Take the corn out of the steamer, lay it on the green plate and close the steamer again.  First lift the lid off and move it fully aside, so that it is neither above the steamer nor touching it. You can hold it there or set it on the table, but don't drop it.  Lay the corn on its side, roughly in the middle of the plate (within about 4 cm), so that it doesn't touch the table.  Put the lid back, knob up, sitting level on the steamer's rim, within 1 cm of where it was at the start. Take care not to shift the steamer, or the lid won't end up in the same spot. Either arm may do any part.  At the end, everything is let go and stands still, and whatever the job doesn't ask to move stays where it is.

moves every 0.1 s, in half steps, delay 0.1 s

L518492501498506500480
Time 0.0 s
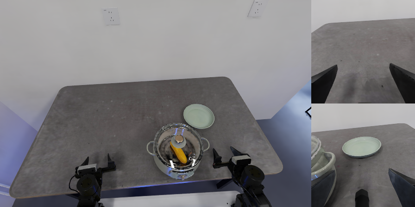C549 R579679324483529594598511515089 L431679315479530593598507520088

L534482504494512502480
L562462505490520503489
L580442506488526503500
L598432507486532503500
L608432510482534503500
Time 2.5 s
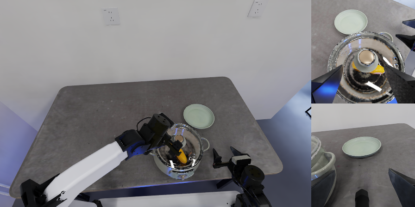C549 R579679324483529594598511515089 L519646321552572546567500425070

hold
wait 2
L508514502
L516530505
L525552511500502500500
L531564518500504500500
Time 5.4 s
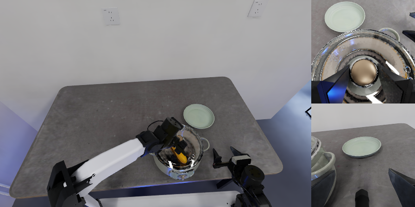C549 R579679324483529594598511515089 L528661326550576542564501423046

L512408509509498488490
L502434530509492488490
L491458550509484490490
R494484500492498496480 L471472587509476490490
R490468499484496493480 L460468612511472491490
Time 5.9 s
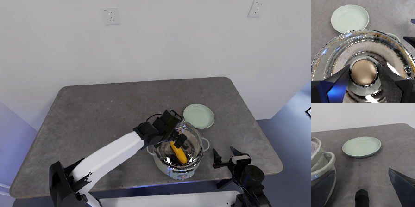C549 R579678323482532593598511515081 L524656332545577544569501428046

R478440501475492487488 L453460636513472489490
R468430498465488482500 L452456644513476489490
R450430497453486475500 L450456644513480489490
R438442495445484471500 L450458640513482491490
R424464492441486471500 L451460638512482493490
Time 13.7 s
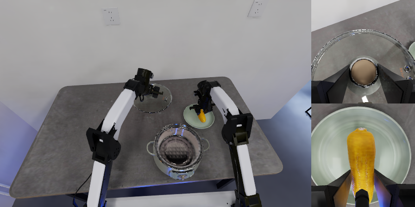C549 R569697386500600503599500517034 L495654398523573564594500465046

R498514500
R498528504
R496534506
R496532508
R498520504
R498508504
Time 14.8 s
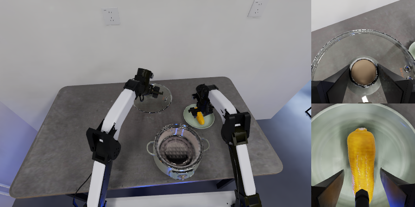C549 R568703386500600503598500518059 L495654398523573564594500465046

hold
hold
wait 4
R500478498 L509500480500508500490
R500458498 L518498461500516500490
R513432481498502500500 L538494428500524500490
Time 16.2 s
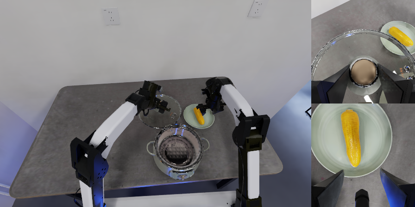C549 R576683375500600504599500512059 L508654370536574557584500446046

R517488479 L559494377502522498490
R508498492 L559494379502524498490
L556496381502524498490
L554496383502522498490
L543508406502518498490
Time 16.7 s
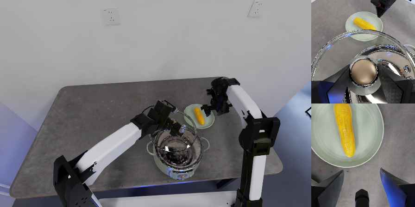C549 R579680372500600504600500510060 L525653337549573547569500428046

L532520428502516500490
L514530465502506500490
L503532486
L498516502
L498500504
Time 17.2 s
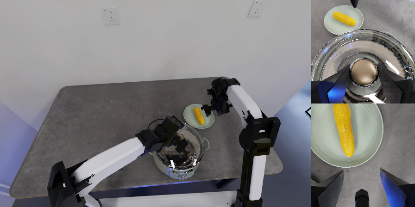C549 R580680371500600504600500510060 L529660327552574543564500423046

L500494502
L498496502
hold
hold
hold
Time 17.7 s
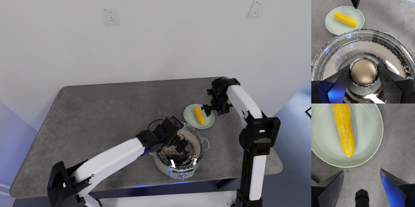C549 R580680371500600504600500510060 L529659327553573544564500423046

hold
hold
hold
L498510500
L496522498
L496522498
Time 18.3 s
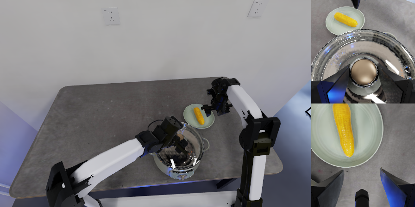C549 R580680371500600504600500510060 L529660327553572544564500423046

L498516500
L500506504
L500508502
L500508500500500500524
L500506500500500502524
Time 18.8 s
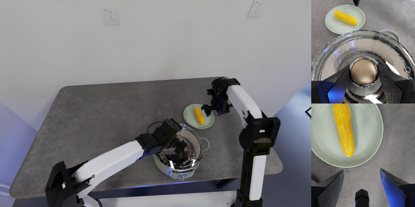C549 R580680371500600504600500510060 L529662327553572545564500424047

L498508498498500502520
L490528491493500510500
L489532489491502512500
L489528489491502510500
L492522492494500508500
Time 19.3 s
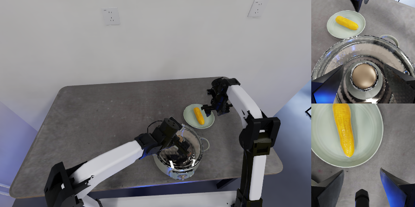C549 R580680371500600504600500510060 L529661328554570547565500424068

L485496487
L475476479
L458446464
L448430455
L452438459
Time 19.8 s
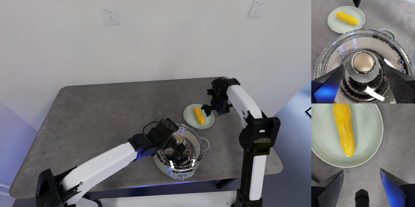C549 R580680371500600504600500510060 L523656323553572545564500424068

L462450468
L479476483
L490488493
L498494498
L500494500
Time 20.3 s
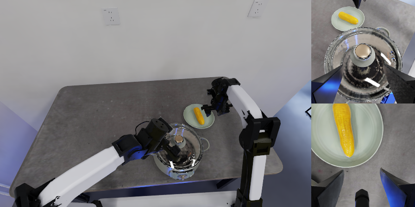C549 R580680371500600504600500510060 L517648317552573545564500423068

L500494500
L500494500
L500494500
L500494500
hold
hold
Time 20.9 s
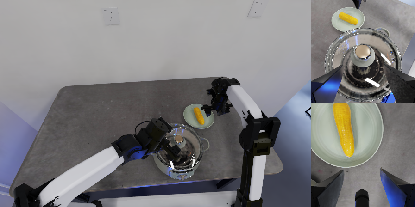C549 R580680371500600504600500510060 L517648317553572545564501424068

hold
hold
hold
hold
hold
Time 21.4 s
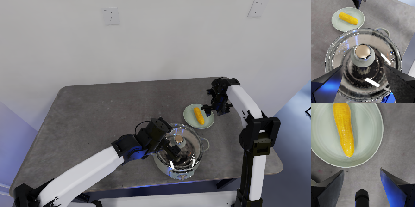C549 R580680371500600504600500510060 L517648317553572545564501424068

hold
hold
hold
hold
hold
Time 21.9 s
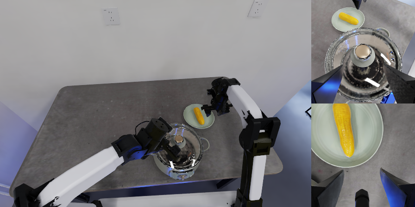C549 R580680371500600504600500510060 L517648317553572545564501424068

hold
hold
hold
hold
hold
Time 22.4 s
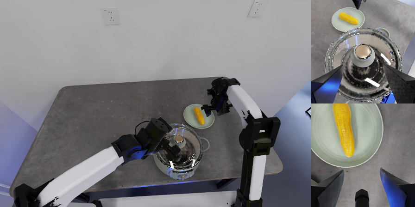C549 R580680371500600504600500510060 L517648317553572545564501424068

done
